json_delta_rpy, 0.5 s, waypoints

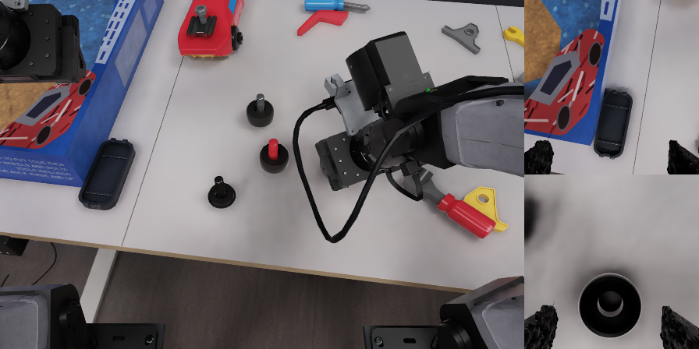R 262 -118 45, 42 17 -89, 39 -92 0, 66. L 268 243 219, 50 2 -87, 4 -100 0, 71. Camera -84 -3 555, 53 1 -85, 1 -100 -1

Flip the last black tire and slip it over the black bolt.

{"right": {"position": {"x": 5.0, "y": 0.6, "z": -19.6}, "rotation": {"roll": -0.2, "pitch": 1.0, "yaw": -0.5}}, "left": {"position": {"x": 0.1, "y": 0.0, "z": 0.1}}}
